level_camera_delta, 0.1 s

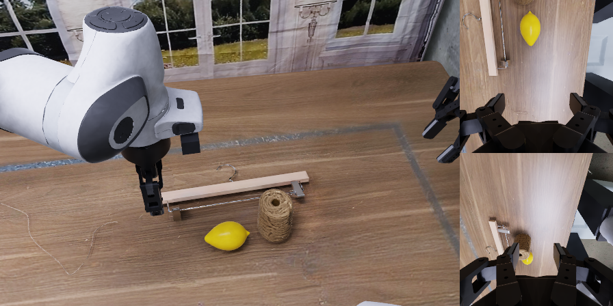R 345 566 494, -37 93 -6, 17 0 -99, 45. L -124 624 444, 1 100 0, 16 0 -99, 85. Camera 879, 0 77 64, 100 0 0

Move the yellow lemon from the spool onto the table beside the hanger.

R500500500500500500501 L496499503500499501501
